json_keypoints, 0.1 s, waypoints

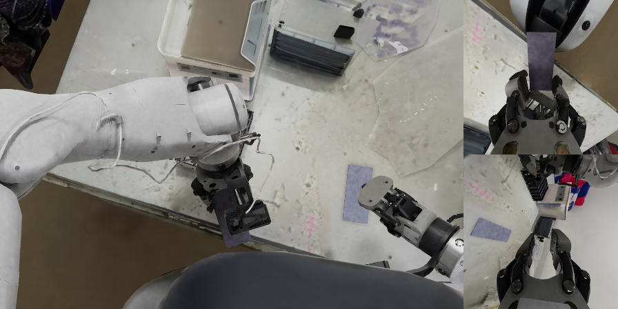R 328 -169 164, 47 78 -41, 30 30 91, 31. L 298 57 50, -39 -15 -91, -46 89 5, 45. Camera 182 29 1099, 19 3 -98, 14 -99 0
{"right": {"points": [271.7, -263.1, 214.2, 320.0, -176.9, 141.5, 335.2, -161.7, 187.4]}, "left": {"points": [345.1, 75.9, 159.0, 283.2, 86.2, 51.6, 313.2, 28.4, 48.6]}}

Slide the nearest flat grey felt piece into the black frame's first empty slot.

{"right": {"points": [267.4, -253.0, 212.2, 315.0, -166.6, 139.5, 330.3, -151.4, 184.9]}, "left": {"points": [346.5, 81.0, 169.0, 279.2, 73.6, 65.5, 318.2, 29.1, 60.4]}}
